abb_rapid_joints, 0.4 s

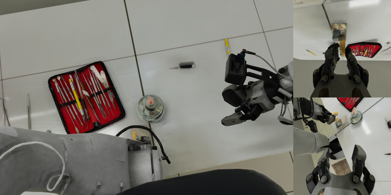R joints -9 -9 10 -109 25 -32 65, 329 -210 201, -5 74 -67, 79 -38 -48, 72. L joints -40 -92 43 -120 70 -35 -22, 298 11 100, 29 -6 -96, 10 99 -3, 17. Camera 184 10 967, 27 -5 -96, -20 -98 0
T_ROB_R: MoveAbsJ [-9.0,-9.3,10.4,-109.1,24.9,-32.5,65.2], vmax, fine, tool0;
T_ROB_R: g_MoveTo 71.6;
T_ROB_L: MoveAbsJ [-40.5,-91.5,43.3,-120.0,69.6,-35.4,-22.1], vmax, fine, tool0;
T_ROB_L: g_MoveTo 17.1;

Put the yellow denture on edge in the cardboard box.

T_ROB_R: g_MoveTo 71.2;
T_ROB_L: MoveAbsJ [-36.1,-93.4,45.7,-118.3,70.8,-33.1,-24.5], vmax, fine, tool0;
T_ROB_L: g_MoveTo 3.7;
